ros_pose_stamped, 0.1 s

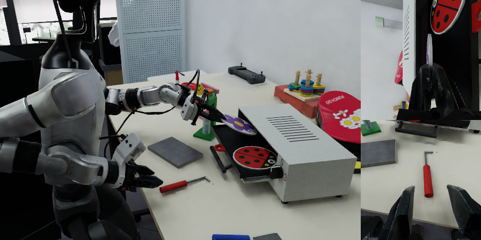R 144 -138 57, 89 19 -42, 21 -98 0, 41. L 381 -7 116, 69 -64 -34, -37 8 -92, 4. Camera -17 -776 510, 30 85 -42, 94 -33 0
right_pose: {position: {x: 0.1440, y: -0.1379, z: 0.0566}, orientation: {x: -0.840, y: -0.086, z: -0.533, w: 0.058}}
right_gripper: {position: 0.0408}
left_pose: {position: {x: 0.3809, y: -0.0071, z: 0.1156}, orientation: {x: -0.399, y: 0.714, z: -0.547, w: 0.180}}
left_gripper: {position: 0.0038}

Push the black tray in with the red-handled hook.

right_pose: {position: {x: 0.1440, y: -0.1380, z: 0.0566}, orientation: {x: -0.839, y: -0.086, z: -0.534, w: 0.058}}
right_gripper: {position: 0.0404}
left_pose: {position: {x: 0.3839, y: -0.0070, z: 0.1214}, orientation: {x: -0.399, y: 0.709, z: -0.554, w: 0.177}}
left_gripper: {position: 0.0000}
